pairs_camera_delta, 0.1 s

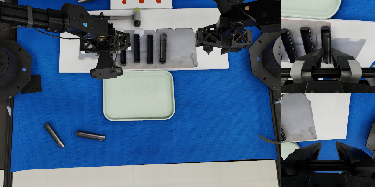R 236 -139 871, 0 22 97, 100 4 -1, 36. L -109 -146 922, -3 10 99, -99 9 -4, 16. Camera 925, 0 -19 -98

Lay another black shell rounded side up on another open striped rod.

R: rotation rx=+0.0 ry=+0.1 rz=+0.0 grip=-1 | L: position x=+7 y=-6 z=-7 rotation rx=+0.2 ry=+1.7 rz=-0.2 grip=-16
